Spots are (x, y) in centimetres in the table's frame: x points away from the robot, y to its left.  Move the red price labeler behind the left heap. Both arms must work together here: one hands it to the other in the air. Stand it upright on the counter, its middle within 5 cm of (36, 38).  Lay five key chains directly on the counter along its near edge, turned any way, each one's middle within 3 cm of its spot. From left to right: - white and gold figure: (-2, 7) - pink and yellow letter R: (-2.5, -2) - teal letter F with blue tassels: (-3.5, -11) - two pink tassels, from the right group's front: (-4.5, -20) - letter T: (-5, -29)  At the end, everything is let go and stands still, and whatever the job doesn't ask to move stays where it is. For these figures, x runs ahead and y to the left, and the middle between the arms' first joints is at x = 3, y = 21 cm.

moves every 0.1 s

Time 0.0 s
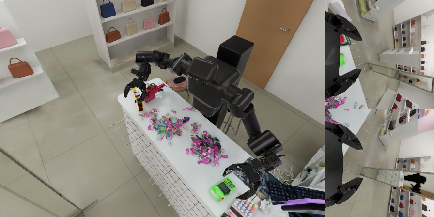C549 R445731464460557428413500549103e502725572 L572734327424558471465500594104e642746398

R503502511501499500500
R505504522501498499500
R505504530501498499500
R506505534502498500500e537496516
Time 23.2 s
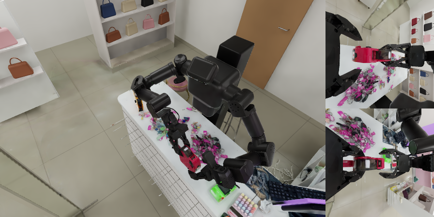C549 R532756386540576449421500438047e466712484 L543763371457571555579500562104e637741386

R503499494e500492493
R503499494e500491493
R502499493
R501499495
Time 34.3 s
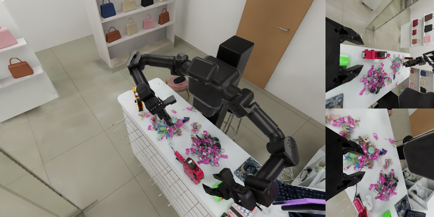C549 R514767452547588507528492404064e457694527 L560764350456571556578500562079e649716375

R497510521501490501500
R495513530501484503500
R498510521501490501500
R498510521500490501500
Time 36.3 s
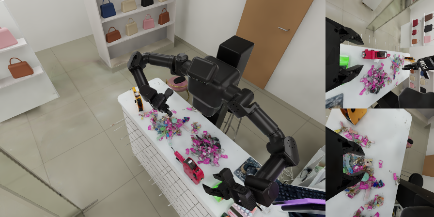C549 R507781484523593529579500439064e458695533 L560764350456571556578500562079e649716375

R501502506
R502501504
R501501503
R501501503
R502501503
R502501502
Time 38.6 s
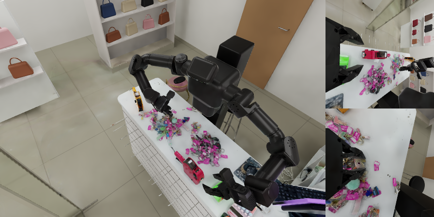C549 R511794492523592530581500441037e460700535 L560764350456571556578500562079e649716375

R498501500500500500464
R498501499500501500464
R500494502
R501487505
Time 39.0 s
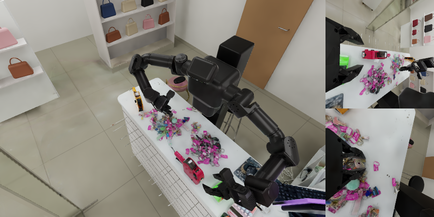C549 R511793493523592531580500440037e460700536 L560764350456571556578500562079e649716375

R501484511
R500485515
R500491510
R500496502
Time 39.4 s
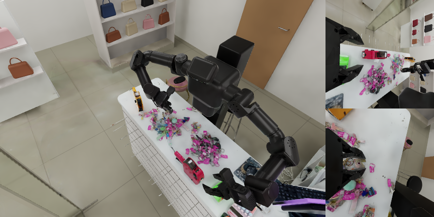C549 R512789497523592530580500440037e462698543 L560764350456571556578500562079e649716375

hold
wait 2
R509499507
R518500516500501500490
R525500523
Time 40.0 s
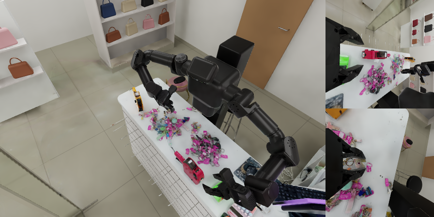C549 R516788501523593530580500440037e464697546 L560764350456571556578500562079e649716375

R528500525500502500490
R529499525500503500490
R530499526501503499490
R530499526
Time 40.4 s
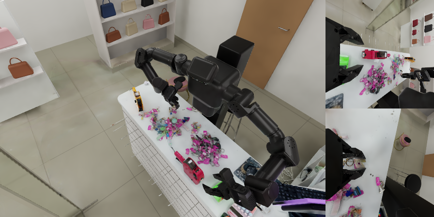C549 R526789510522593529578501437036e468697555 L560764350456571556578500562079e649716375

R530499526501502498465
R520499517501502498465
R520499517501502499465
R523500521
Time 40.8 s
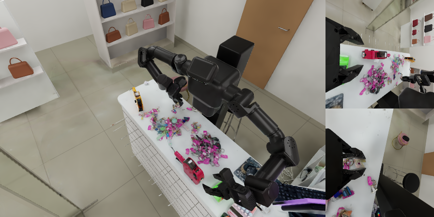C549 R535789518523593528577501436036e473697561 L560764350456571556578500562079e649716375

R531498526501502498490
R529500524501503498490
R528502524501503498490
R519509516501502499467
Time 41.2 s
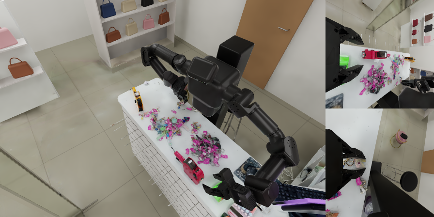C549 R544790526524593527575500433034e477696566 L560764350456571556578500562079e649716375

R510514509502501499467
R503513503501500499467
R501508502
R500504501500500500521
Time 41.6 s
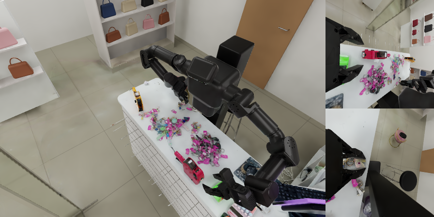C549 R546794528526593528574499433034e476698564 L560764350456571556578500562079e649716375

R500502501500500500521
R500501501500500500517
R500501501500500500507
hold
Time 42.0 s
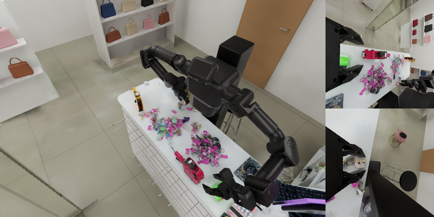C549 R546794528526593528574499433052e476698564 L560764350456571556578500562079e649716375

hold
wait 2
R498490498
R497480497
R496476493
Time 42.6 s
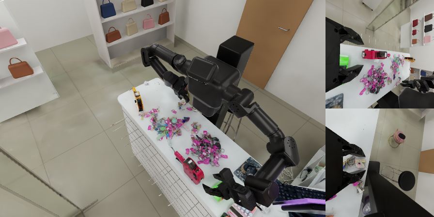C549 R546789528526592529574500433052e478696567 L560764350456571556578500562079e649716375

R495476493
R496486495
R497497496
R498500498
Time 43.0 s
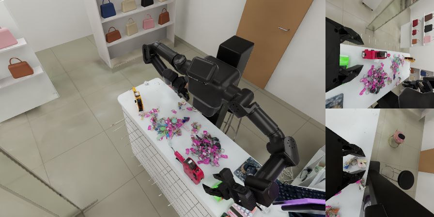C549 R545784527526592528574499433053e480693569 L560764350456571556578500562079e649716375

R499500498
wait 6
R492499492501500500507
R484499485502501499507
R474502477501501500506
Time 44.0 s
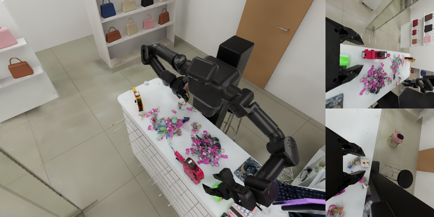C549 R542783523528591530573500432058e477695566 L560764350456571556578500562079e649716375

R470502474
R471502475500500501500
R472502475501501500500
R471501474501501499500
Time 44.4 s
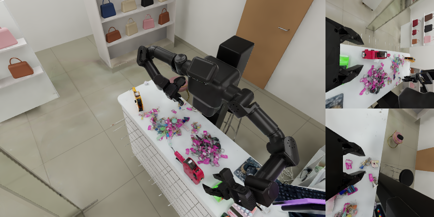C549 R532783513531590532573500431060e471696558 L560764350456571556578500562079e649716375

R471501474
R471501474501501500500
R471501475
R471501475501501500500
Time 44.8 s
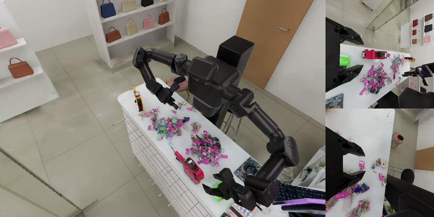C549 R521783503532589533572500430060e465696550 L560764350456571556578500562079e649716375

R473500475501502499500
R472500474501502499500
R473500475502501499500
R473501475
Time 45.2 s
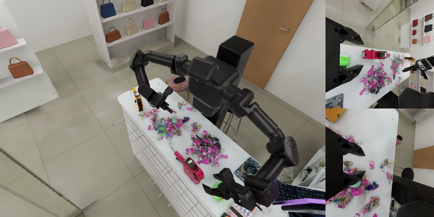C549 R510783493535587535570500429060e461697540 L560764350456571556578500562079e649716375

R472501475501501499500
R473500476502502499500
R475500477502502499500e492494473
R479500480e493494475
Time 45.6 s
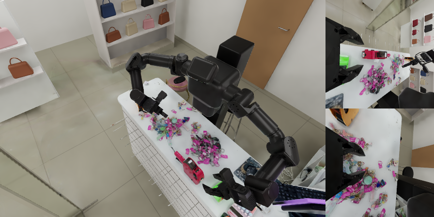C549 R500783484538585536569500427060e458696531 L560764350456571556578500562079e649716375

R480500484
R485500488501501499500
R489500491
R491501492
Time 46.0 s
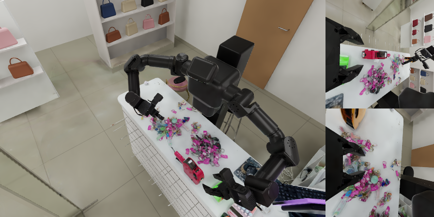C549 R495783479539585536568500427060e457696525 L560764350456571556578500562079e649716375

R493500493
R494500495501500499500
R495500496
R496501496
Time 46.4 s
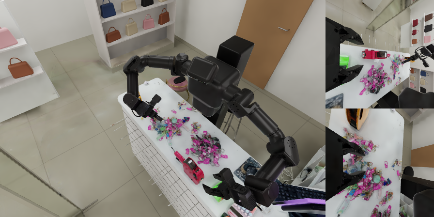C549 R492782476539584537568500427060e456696522 L560764350456571556578500562079e649716375

R496500496e499495492
R496500496e499494491
R495500497
R498500499
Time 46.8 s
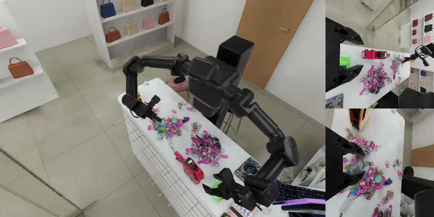C549 R491782475539584537568500427060e456694519 L560764350456571556578500562079e649716375

hold
hold
hold
R503506505501498499482
R506511508501495499482
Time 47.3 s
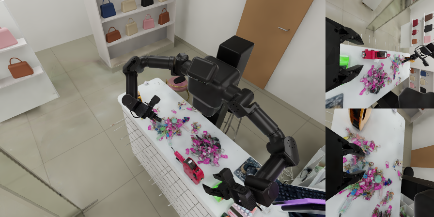C549 R491784476539584538570500428051e456695519 L560764350456571556578500562079e649716375

R510516512501492499487
R512518513501490499495
R511516512501492499500
R509513509500495499500
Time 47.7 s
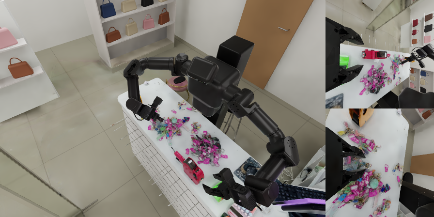C549 R495790480534584542577500437043e456698516 L560764350456571556578500562079e649716375

R507512508
R507511507
R505509505
R503506504
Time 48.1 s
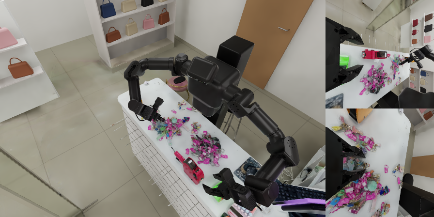C549 R497794482534584543578500438043e456700516 L560764350456571556578500562079e649716375

R501503502501500500460
R501502501501500500460
R501501501500500500469
R501501502500501500482
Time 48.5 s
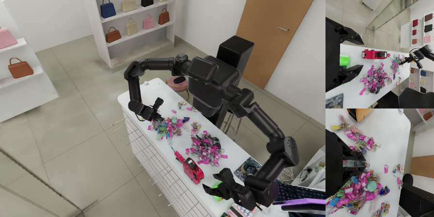C549 R497794482534584543578500438019e456700516 L560764350456571556578500562079e649716375

R500501501500501500482
R500502501500500500482
R500501508
R499500516
